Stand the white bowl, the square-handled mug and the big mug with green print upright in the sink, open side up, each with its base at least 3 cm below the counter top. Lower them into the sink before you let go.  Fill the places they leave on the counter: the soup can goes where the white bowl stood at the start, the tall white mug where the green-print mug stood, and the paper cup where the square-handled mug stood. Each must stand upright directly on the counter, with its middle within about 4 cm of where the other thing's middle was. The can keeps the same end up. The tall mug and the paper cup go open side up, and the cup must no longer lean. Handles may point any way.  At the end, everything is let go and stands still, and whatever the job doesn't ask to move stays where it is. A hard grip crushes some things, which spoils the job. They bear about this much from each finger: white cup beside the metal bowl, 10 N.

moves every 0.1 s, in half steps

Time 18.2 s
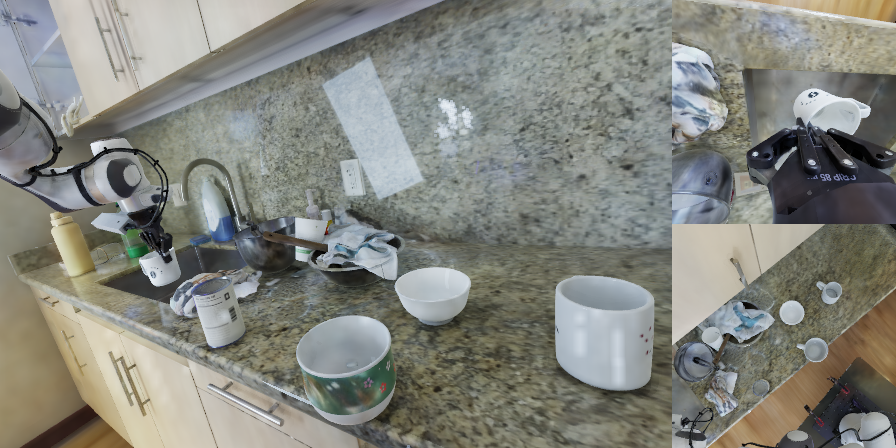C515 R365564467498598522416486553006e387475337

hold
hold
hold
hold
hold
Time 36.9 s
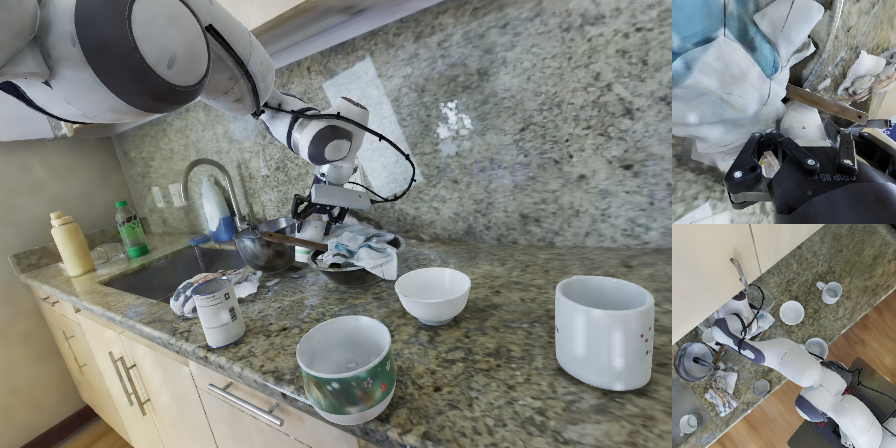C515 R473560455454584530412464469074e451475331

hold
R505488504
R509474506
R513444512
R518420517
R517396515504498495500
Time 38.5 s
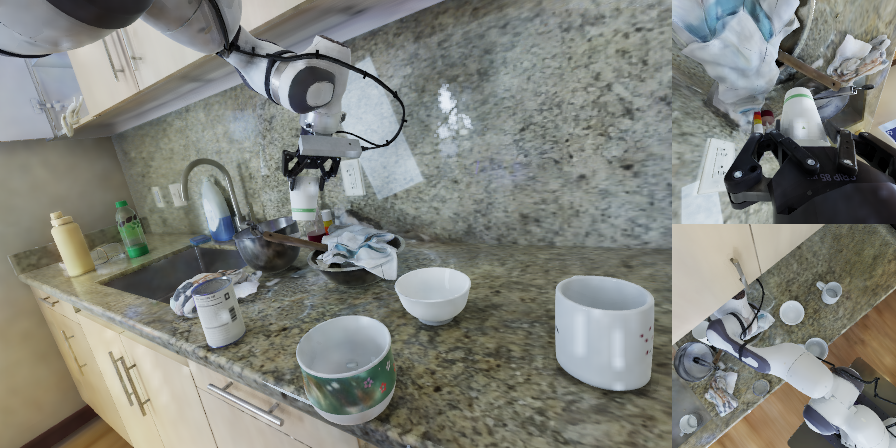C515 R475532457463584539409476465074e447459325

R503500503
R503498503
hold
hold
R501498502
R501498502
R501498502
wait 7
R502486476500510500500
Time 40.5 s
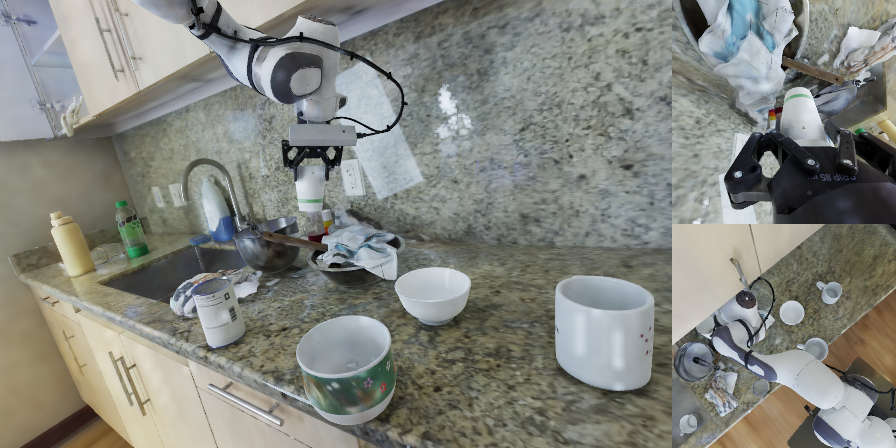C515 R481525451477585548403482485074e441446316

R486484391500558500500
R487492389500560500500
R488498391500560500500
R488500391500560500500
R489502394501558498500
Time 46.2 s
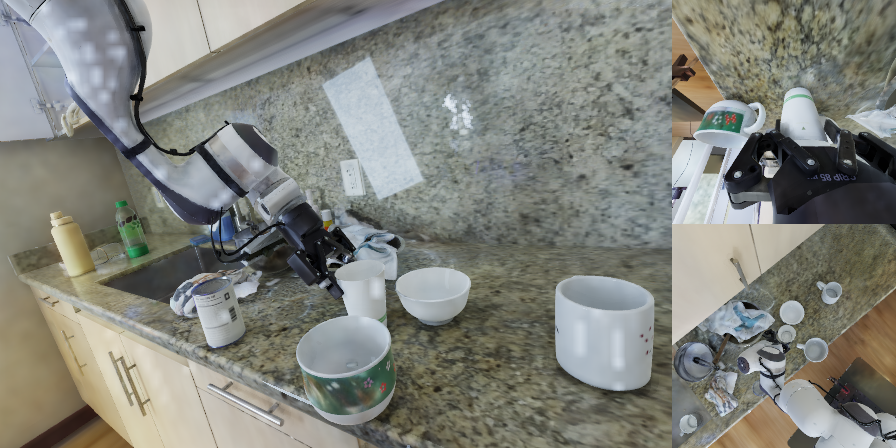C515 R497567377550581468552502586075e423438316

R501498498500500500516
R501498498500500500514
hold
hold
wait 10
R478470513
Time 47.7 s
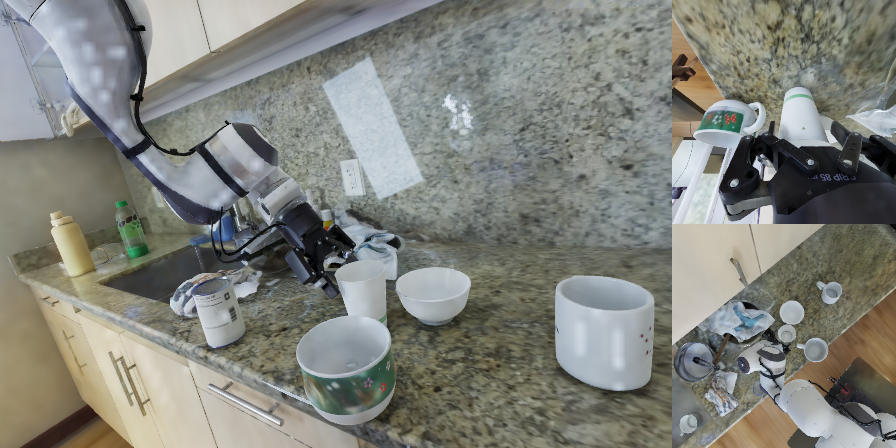C515 R497567377550581468552502586090e423438316

R456442525
R431414527503502503500
R416394521506506508500
R413392485514512518460
R420396449521518529460
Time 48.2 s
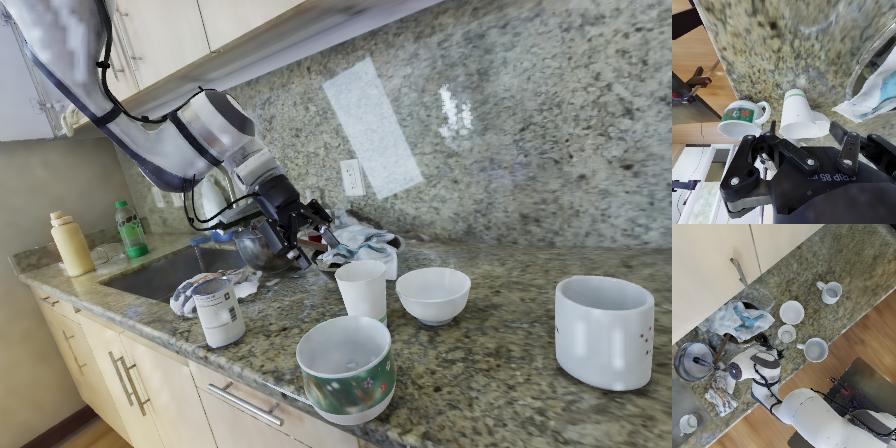C515 R486552382545585472555499584082e421432306

R441422413525520532460
R456444389525520532460
R466466387524518527463
R472488389526516526473
R475504392528516526483
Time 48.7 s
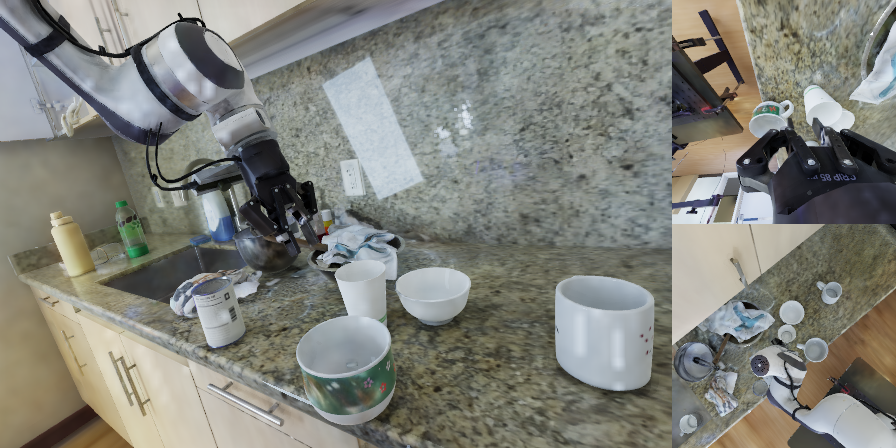C515 R482542366526595481565498576034e422422283

R476512398529514524493
R480518399529514522500
R481520402531516523500
R482522406531516523500
R484526407532516521500
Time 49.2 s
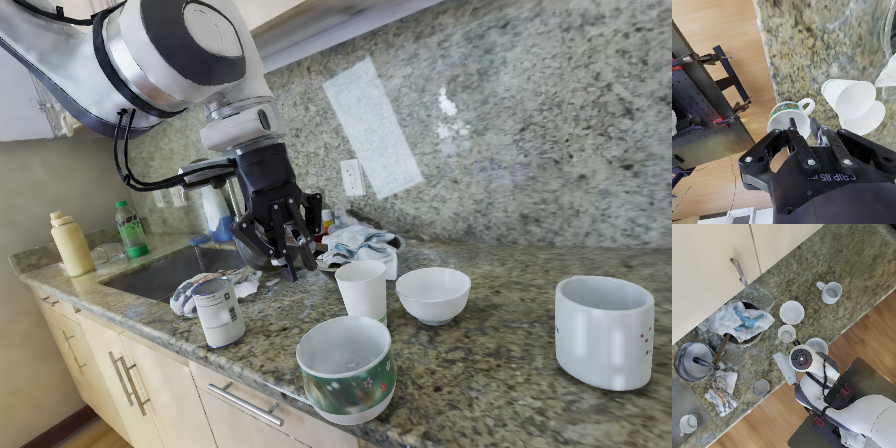C515 R482545349511599495573495569030e423420263

R485530409532516521500
R484530415532516519500
R483522441523512515500
R482522454520508512500
R483522464516506509500
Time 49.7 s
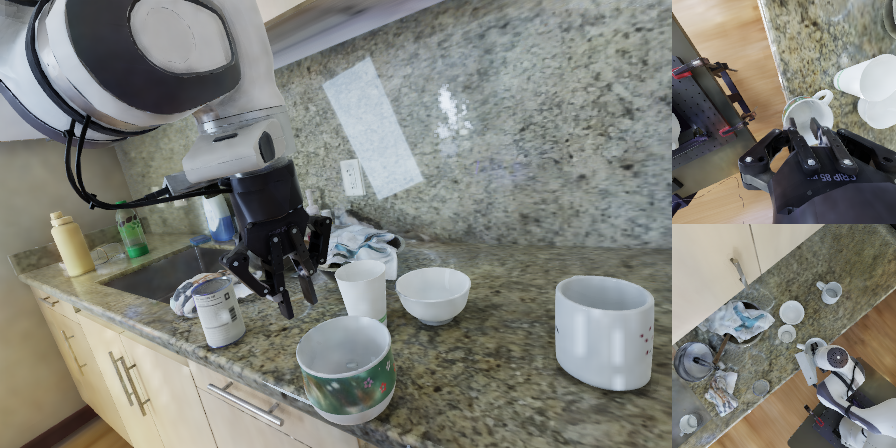C515 R481550336502600509578493562030e422421249

R487526465512506508500
R490524466511506505500
R493522471509506505500
R494518476509506505500
R493516479507506504500
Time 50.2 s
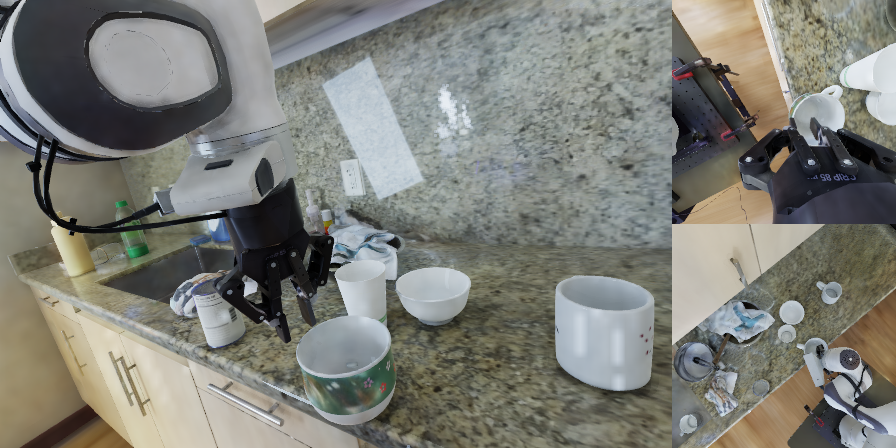C515 R480554330499599515580492560030e422422245

R495514480507506504500
R495514482507504504500
R495514480507504504500
R496510484505504504500
R496506491
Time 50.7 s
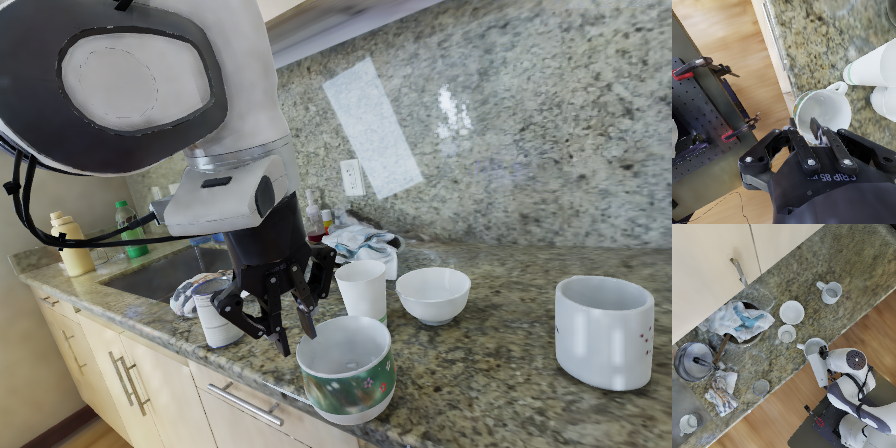C515 R480555328497598518581492558030e422422243

R495504495
R497504497
R497504495
R497504495
R497504495
R499502498
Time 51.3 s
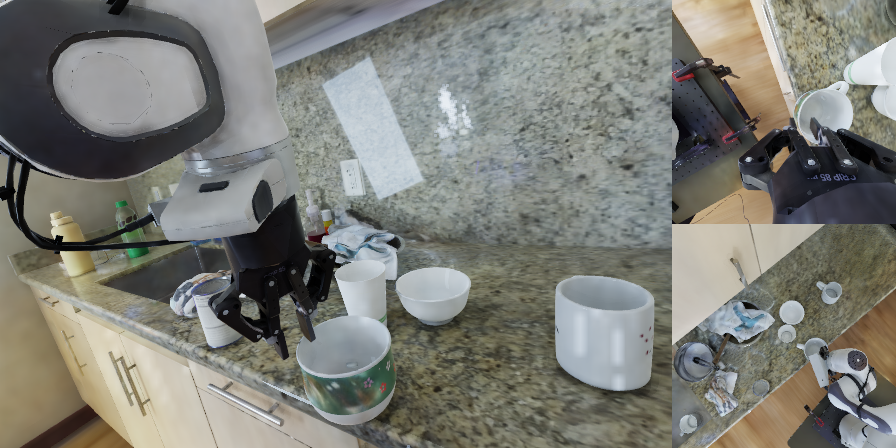C515 R480556327497598519581492557030e422423242

hold
hold
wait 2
R501520502
R501536504
R501548504
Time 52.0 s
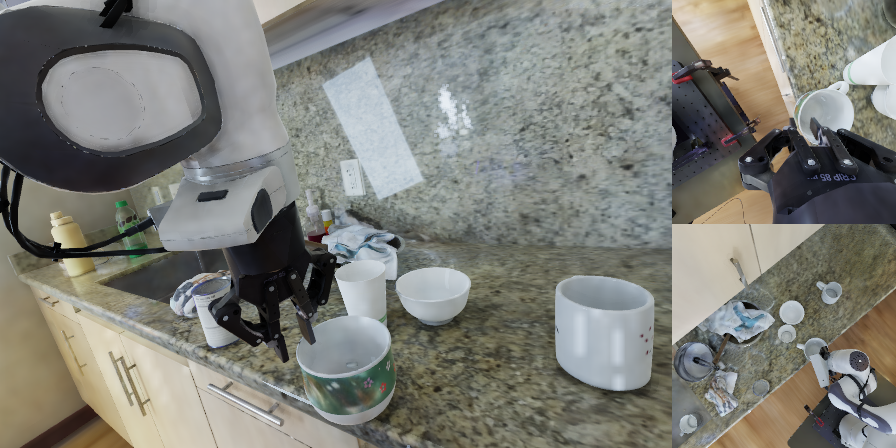C515 R479557327496598522582490556030e423423243

R503550505
R505548505494498498500
R507540506492498498500
R507536506492498498500
R509532506494498498500
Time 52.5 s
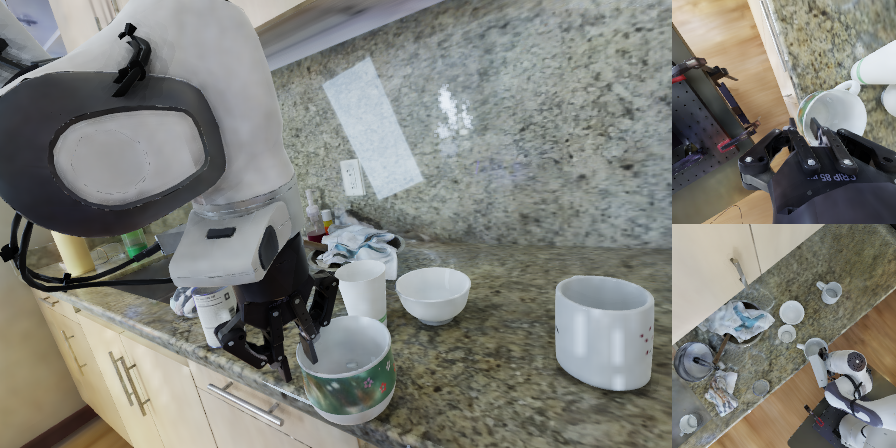C515 R479564328496598521582491556030e427422250

R509530506495498496500
R511528507495498496500
R509524506495498496500
R509518505494498498500
R509512505494498498500
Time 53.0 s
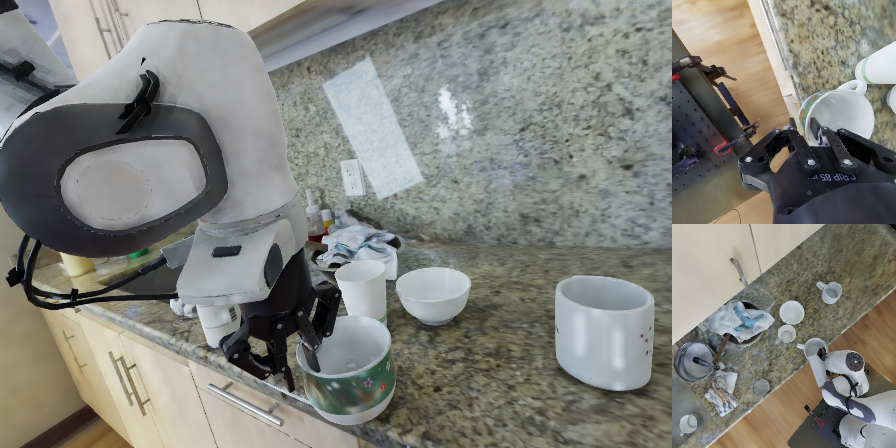C515 R479567328496598521582491556030e429421255

R509508505
R511504505
R511504507497498497470
R511504507497498497470
R509504505497498497473
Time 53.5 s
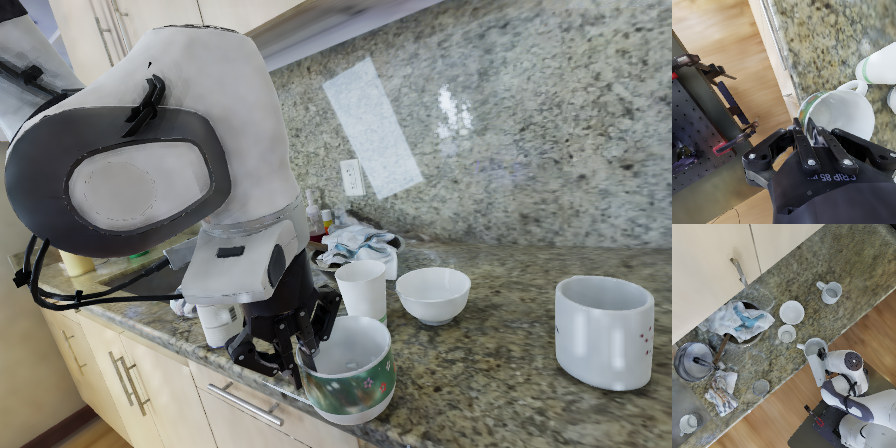C515 R480568328497598520582491557012e429421256

R506502502496498499483
R502502499498500499493
hold
R497502497
R497502497
R497502497
R497502497
R497502497
R497502497
R497502497
R497502497
R497502497
R497502497
R497502497
R497502497
R497502497
R497502497
R497502497
R497502497
R497502497
R497502497
R497502497
R497466497
R497432497
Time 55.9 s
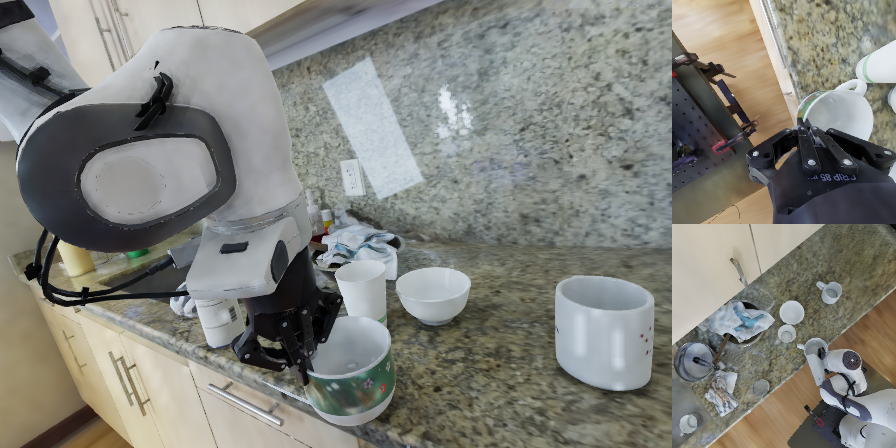C515 R480568328497598519582492557004e429421258

R489390509
R488352528507496498496
R502364538514496493496
R486358558517494492496
R467360570515492492496
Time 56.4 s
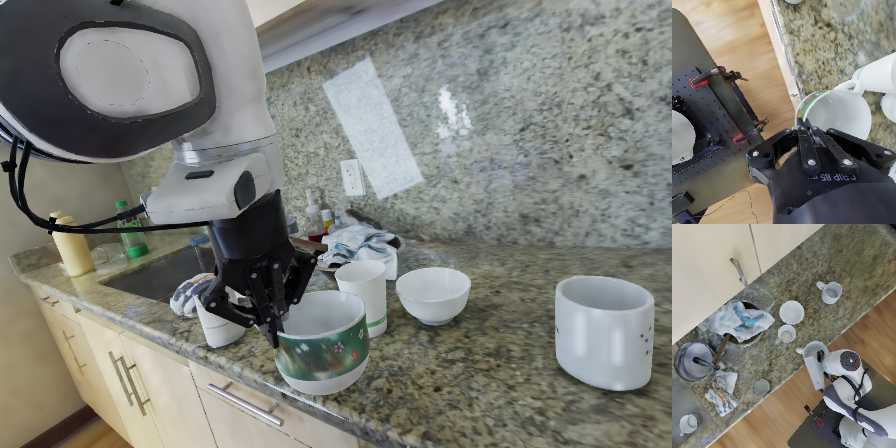C515 R473553330493599514581498558004e420422243

R454374579513490491496
R453388583511492491496
R453400583512492493496
R467420570512494495496
R466424574511494497496
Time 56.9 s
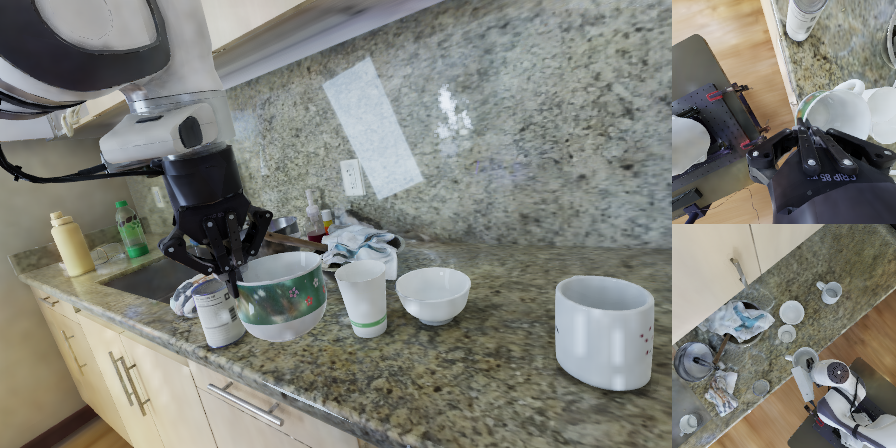C515 R462542339494599514578496562004e415424237

R460426578511494497496
R451424588511494497496
R463430577513494497496
R462434581511494497496
R460436585511494497496
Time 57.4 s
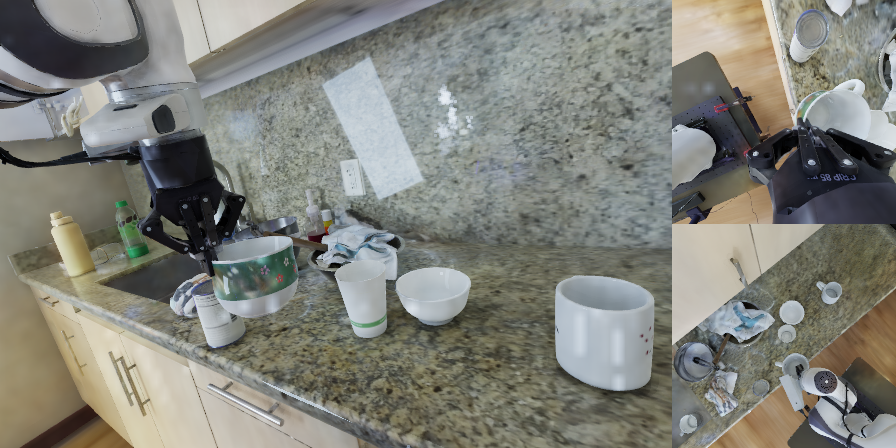C515 R453537348494599514577495564004e416423238

R453436595511494497496
R464442586509494496496
R463444590509494498496
R462446595509494498496
R455444604509494498496
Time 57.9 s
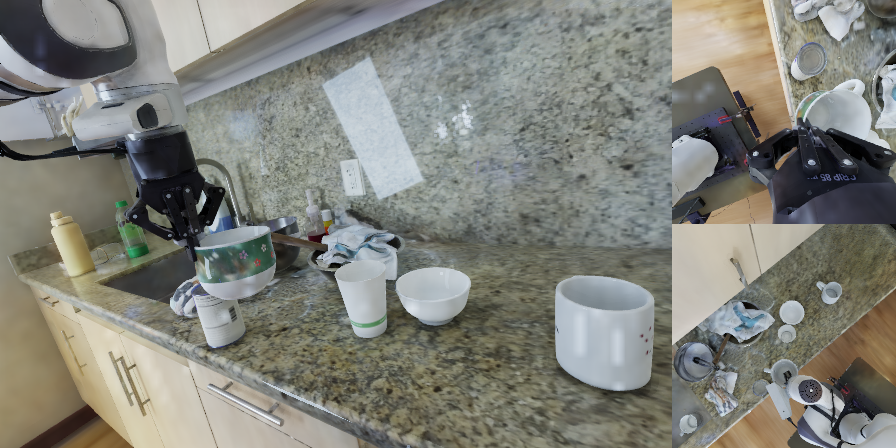C515 R443534358494599514575495566004e417422244

R465448592509494498496
R462450595509494498496
R460450601511494499496
R454448610511494499496
R463450598511494497496
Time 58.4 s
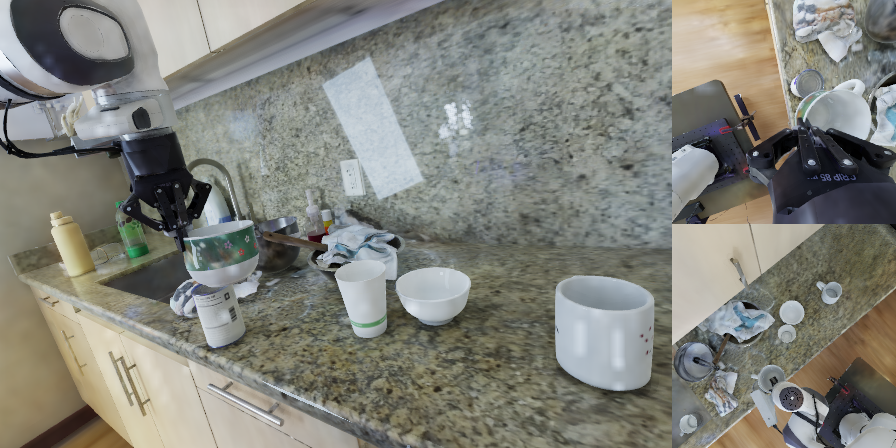C515 R435533368493599513573496569004e417420253

R460452601511494497496
R457454604513494499496
R451452613513494499496
R462452602513496499496
R461454607513496499496
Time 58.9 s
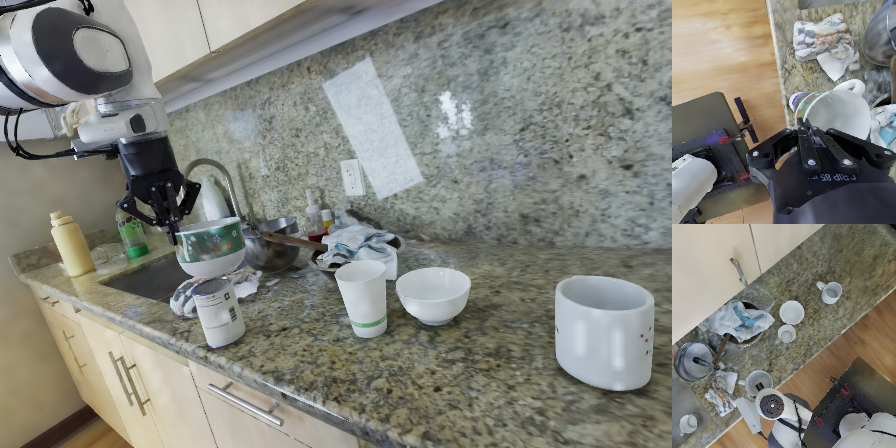C515 R425532381493599512570496571004e416419264

R458454611513494499496
R449454619513494499496
R458454603513494499496
R455454606513494499496
R454454610513494499496
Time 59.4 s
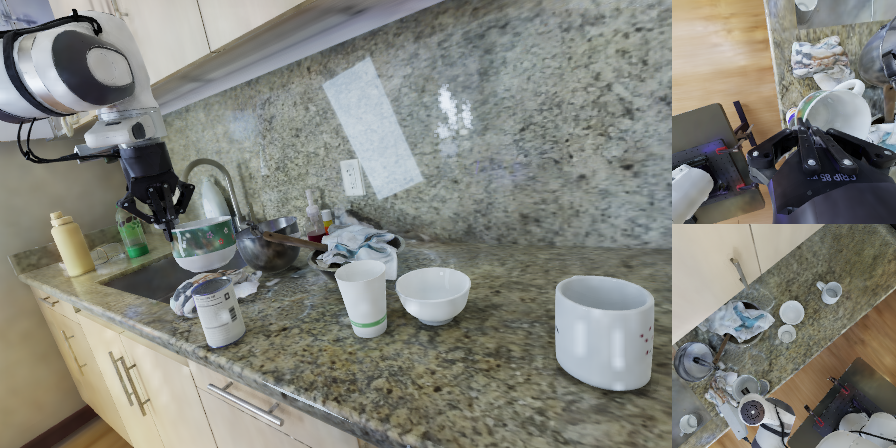C515 R417533392493599512568496573004e415420276

R448450616513494499496
R458450603513494499496
R453452603513494499496
R451454605513494499496
R445452611510494501496
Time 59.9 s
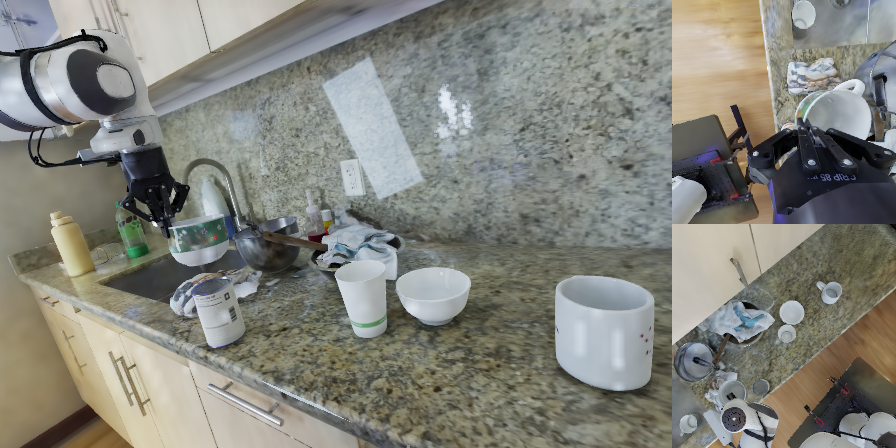C515 R410534404493599513566495575004e413422286

R455450598510496501496
R453454603510494501496
R452456607510494501496
R446458614512494501496
R454456600513494499496
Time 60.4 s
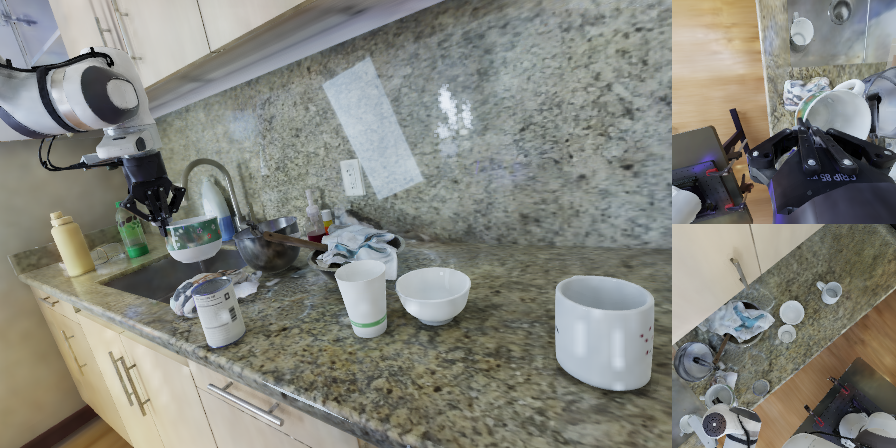C515 R401535417492599513563495577004e411427298

R453460603511494499496
R451464605511494499496
R448466614511494499496
R458462601511494499496
R460470603511494499496
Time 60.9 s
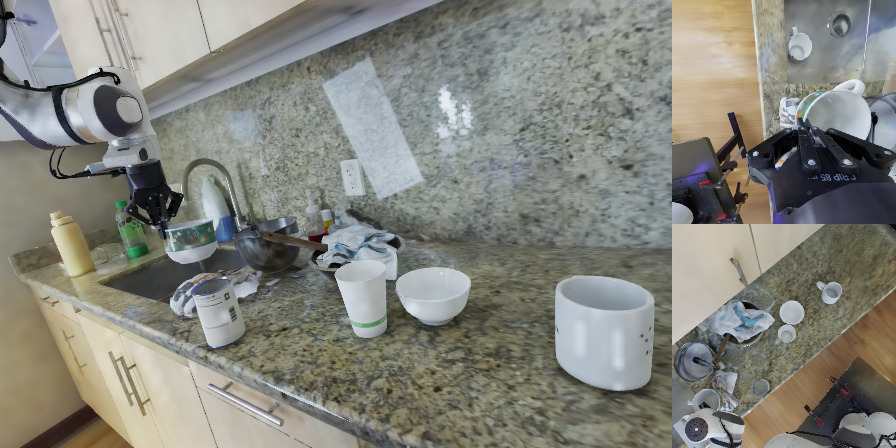C515 R393539429491599512561496579004e408433309

R461476605511494499496
R457482613513494499496
R463476598513494499496
R463484598513494499496
R465488600511492499496
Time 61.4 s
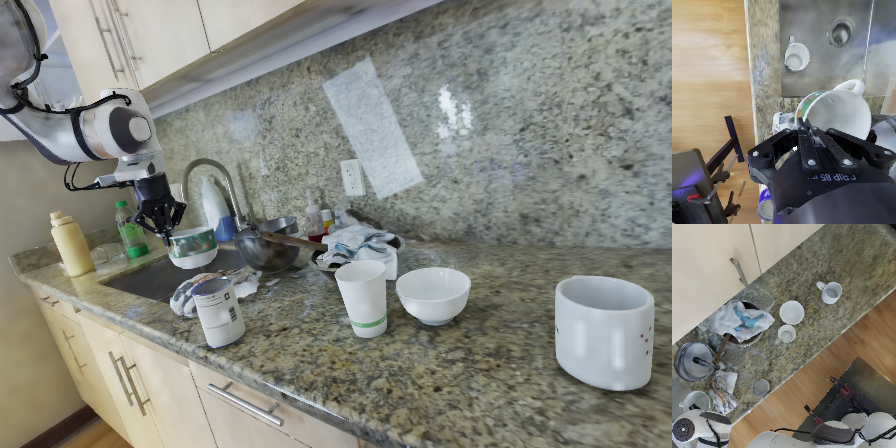C515 R387546439490599512559496580004e406441319

R463494606511492499496
R468484595513492499496
R468490595513492497496
R469496597513490497496
R469500599513490497496
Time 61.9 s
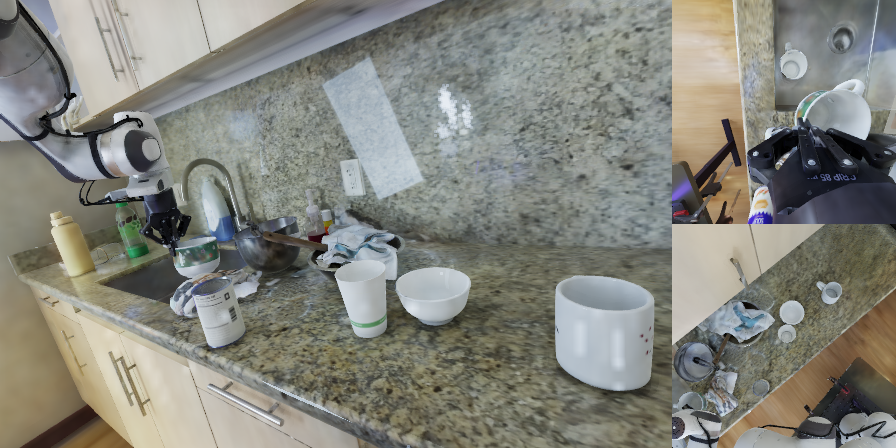C515 R383555448490599511558497581004e404452329

R471490592513490497496
R475488586513490497496
R476480581513490497496
R476472574513490497496
R477466570513490497496
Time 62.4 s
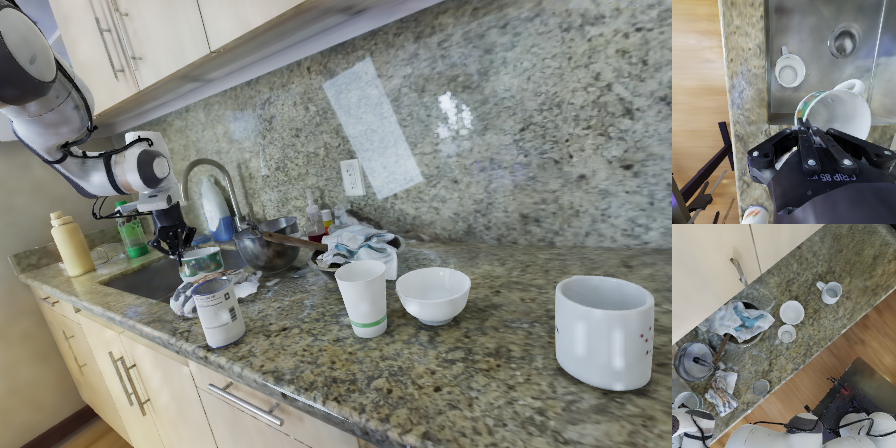C515 R380566457489599510557498582004e403465337

R478462565514490495496
R479458561514490495496
R483458555514490495496
R486458552514492495496
R486456552514492495496
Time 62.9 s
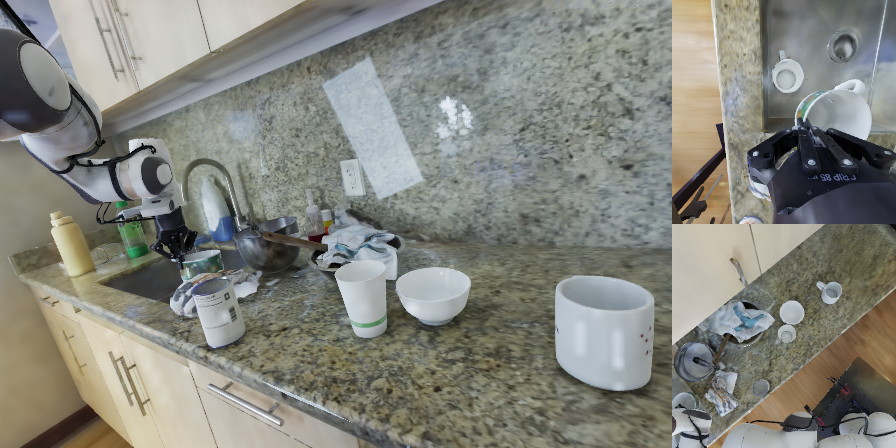C515 R378569461488599511556498583004e402472339

R487456548514492495496
R488452544514492495496
R491450541512492495496
R491446539512492495496
R492442537512492495496
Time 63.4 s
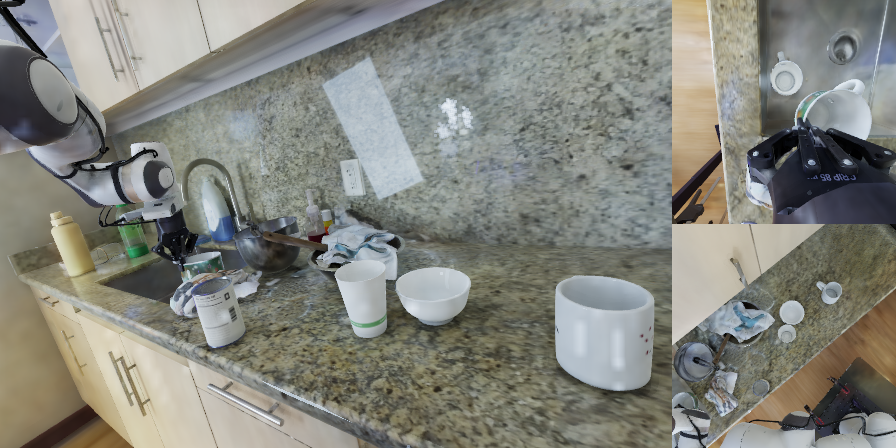C515 R377571462488599511556498583004e401475340

R493440535514492495496
R493438535514492495496
R494444529512494495496
R497460518507496496496
R500478506
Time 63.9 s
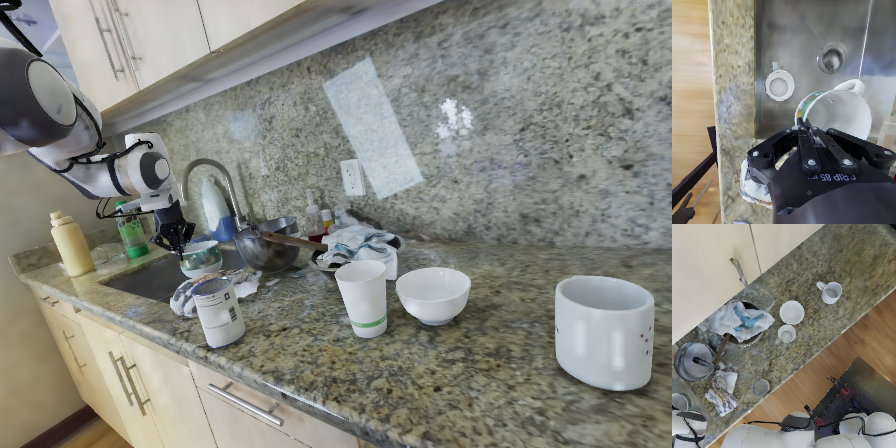C515 R376565467489598516554492584004e401475340

R503492497
R506500493
R506502493
R504502493
R502500494
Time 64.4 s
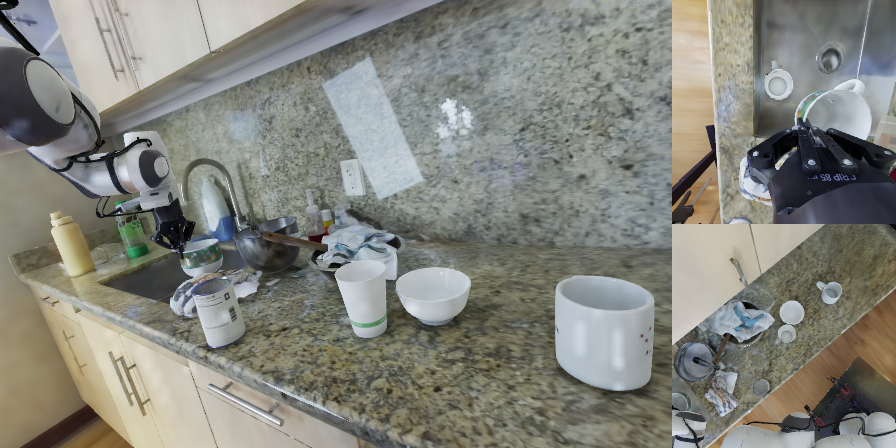C515 R376564467490598516553492584004e401475340

R500500494
R500500494
R500500494
R499500496
hold
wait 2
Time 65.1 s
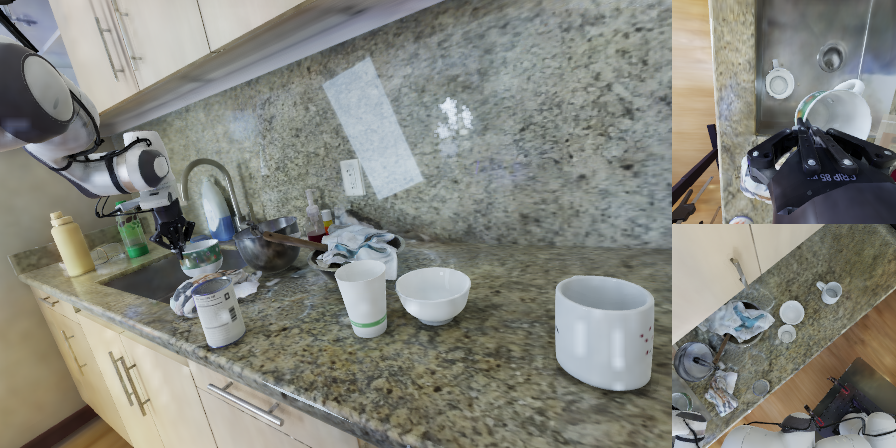C515 R377564466490598515553492584004e401474340

hold
hold
hold
R497530503
R496560505504500501496
R494576507
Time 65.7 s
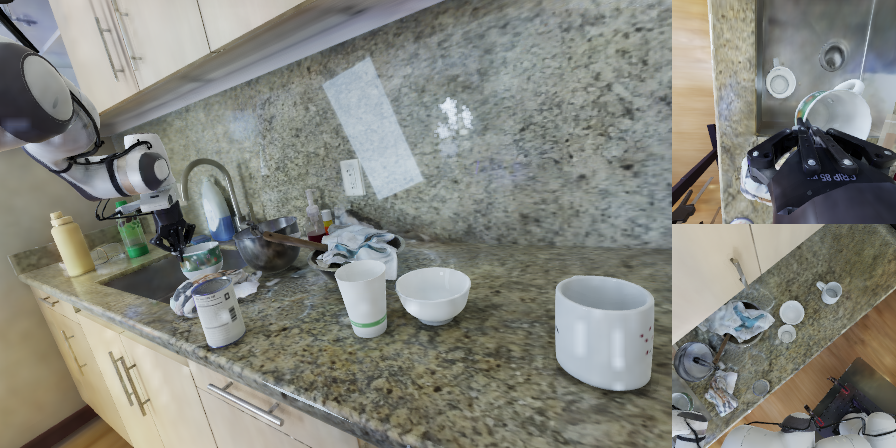C515 R377566466490598515553492584004e401475340

R495596511
R494604513
R493600517506500500496
R493602519506500500496
R493602519
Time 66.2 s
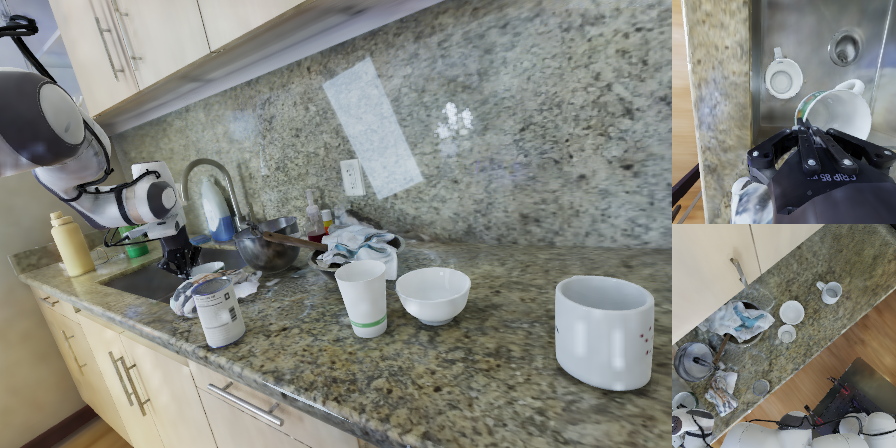C515 R377582465490598516553492584004e400481342

R494594521
R496592524
R495586528506498502496
R495578528506498502496
R494570529506500502496
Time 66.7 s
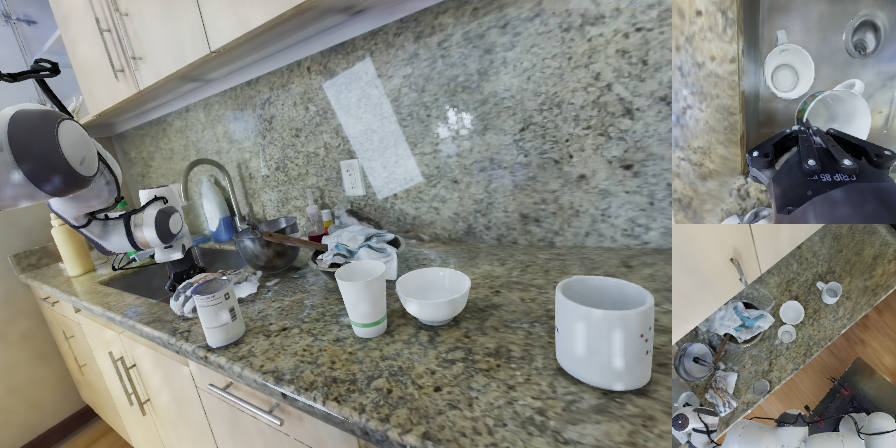C515 R376598463491598515553492584004e400491344

R494552529506500502496
R494544529508500502496
R495538528506500502496
R495534526506500502496
R496532524
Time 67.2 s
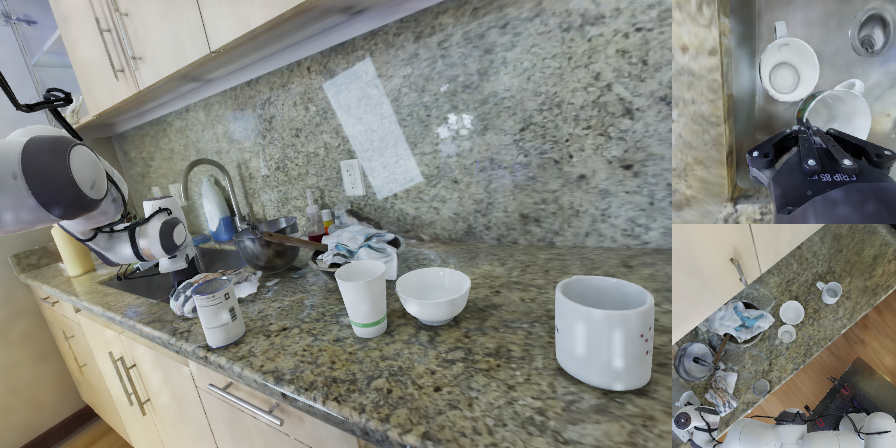C515 R376605465491598516553492584004e399498344

R497532520
R497532518
R497532518
R497528518
R498524516
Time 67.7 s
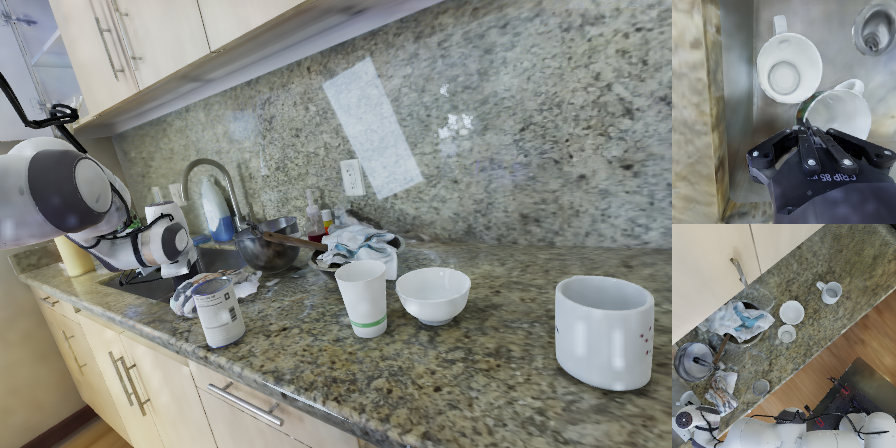C515 R376608465490598516553491584004e399502344

R498518516
R498514514
R498512514
R498512514
R498508514
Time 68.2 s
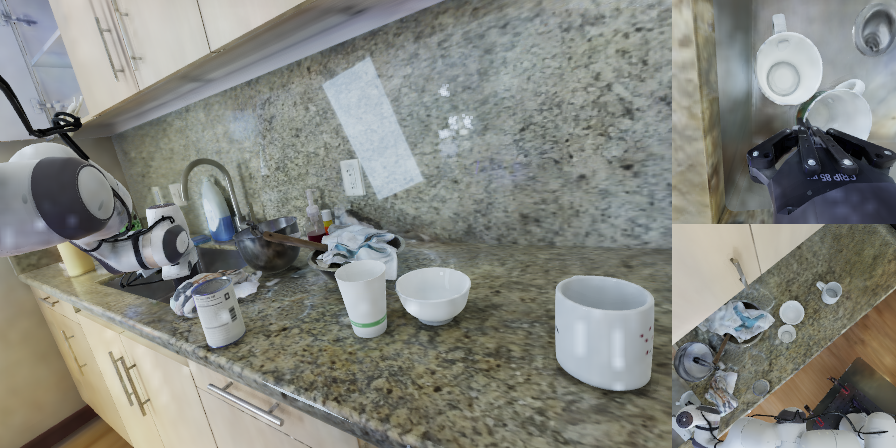C515 R376610466490598517553491584004e399505344

R499506510
R500504508
R501504504
R501504502
R501504502
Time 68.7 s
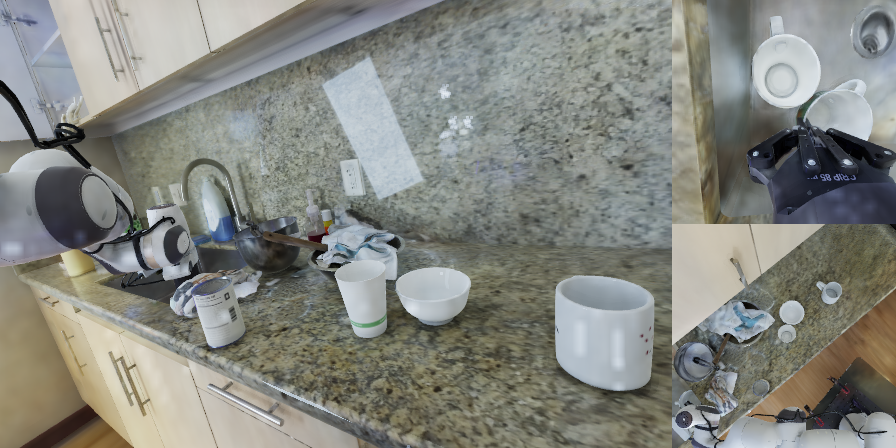C515 R376610467490598517553490584004e399508344

hold
hold
hold
R501504498
R501504498
R501504498
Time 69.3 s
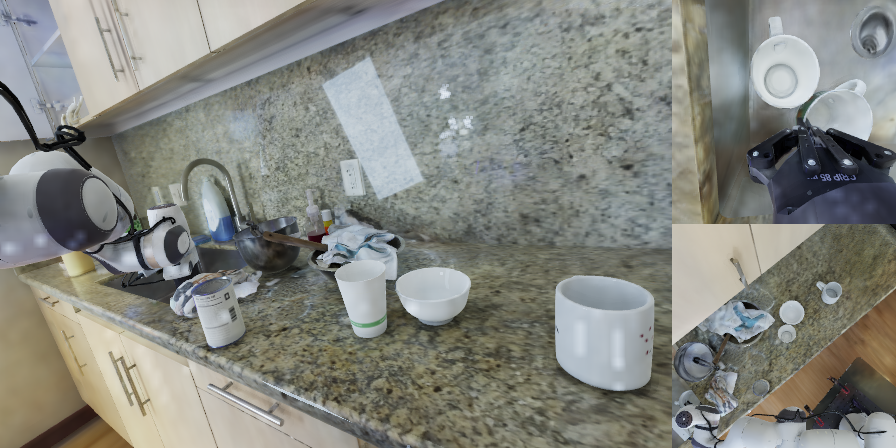C515 R376610467490598518553490584004e399508344

R501504498
R501504498
R501504498500500500526
R501504498500500500526
R501502498500500500523
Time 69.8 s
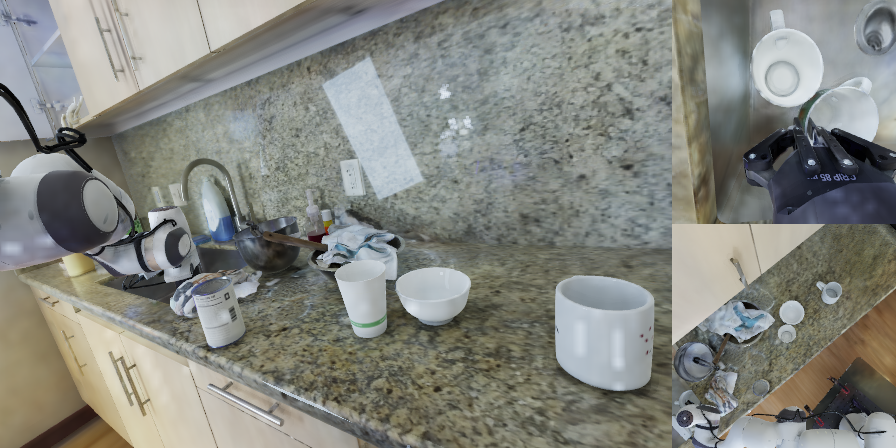C515 R376612466490598517553491584021e399509344

R497490503502500501514
R495480509504500501505
R495478509
R497480503
R496484501
